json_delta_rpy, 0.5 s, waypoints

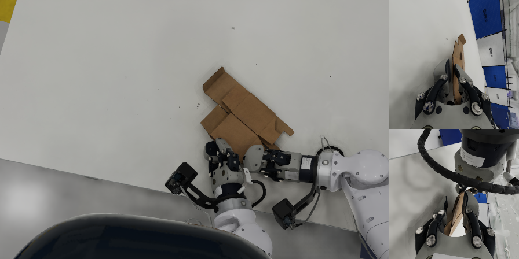R 375 -114 42, 3 95 -30, 26 29 92, 33. L 408 -42 49, 90 27 -35, 43 -38 82, 7. Camera 213 -16 1065, 21 3 -98, 13 -99 0

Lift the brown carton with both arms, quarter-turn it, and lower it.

{"right": {"position": {"x": -49.9, "y": -36.4, "z": 32.1}, "rotation": {"roll": 0.7, "pitch": 0.1, "yaw": -0.7}, "grip": 0.34}, "left": {"position": {"x": -2.7, "y": 1.3, "z": -8.6}, "rotation": {"roll": -0.4, "pitch": 2.1, "yaw": 0.0}, "grip": 0.16}}
